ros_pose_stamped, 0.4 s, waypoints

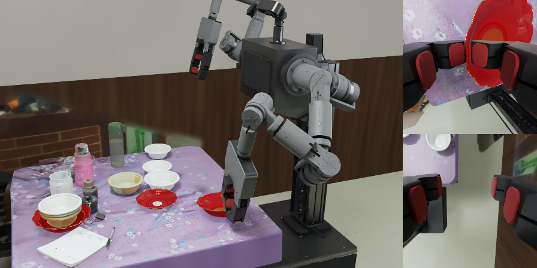R 172 -510 364, 27 -2 -96, -1 -100 2, 106. L 352 353 45, -2 -36 -93, -13 -92 36, 2. Camera 945 1678 881, -32 -88 -34, -94 34 0
right_pose: {position: {x: 0.1715, y: -0.5099, z: 0.3642}, orientation: {x: 0.991, y: -0.002, z: 0.135, w: 0.010}}
right_gripper: {position: 0.1060}
left_pose: {position: {x: 0.3524, y: 0.3529, z: 0.0454}, orientation: {x: 0.981, y: -0.065, z: 0.003, w: 0.185}}
left_gripper: {position: 0.0023}

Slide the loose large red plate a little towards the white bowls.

left_pose: {position: {x: 0.3517, y: 0.3511, z: 0.0494}, orientation: {x: 0.982, y: -0.063, z: 0.001, w: 0.180}}
left_gripper: {position: 0.0418}
